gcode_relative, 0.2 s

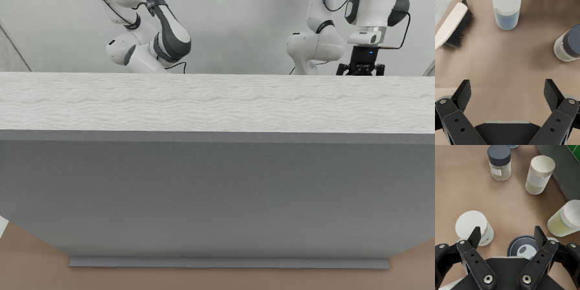R 435 -59 186, 16 69 -70, 97 -25 -2, 87. L 372 448 273, 47 0 -88, 0 -100 0, 88. Camera 1055 -30 879, -60 0 -80, -1 100 1

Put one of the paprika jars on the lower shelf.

T1 G91 G1 X-33.2 Y4.1 Z-25.5 A2.3 B-0.4 C4.6 S87.6
